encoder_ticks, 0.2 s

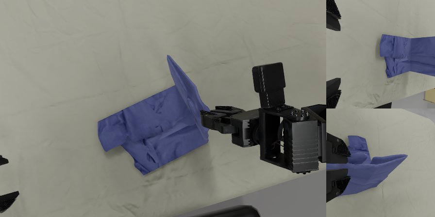R joints -53 -70 60 -144 -133 14 -62, 374 -96 326, 51 36 -79, 11 -93 -35, 10. L joints -10 58 -13 -55 24 -25 -86, 366 424 152, 16 -77 -62, -98 -20 0, 82. Camera 210 55 1049, 27 -6 -96, -23 -97 0
1449,1252,2732,408,535,2210,1343,10,1938,2705,1906,1419,2320,1759,1073,82

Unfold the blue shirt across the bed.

1462,1139,2710,421,520,2245,1478,0,1938,2705,1906,1419,2320,1759,1073,82
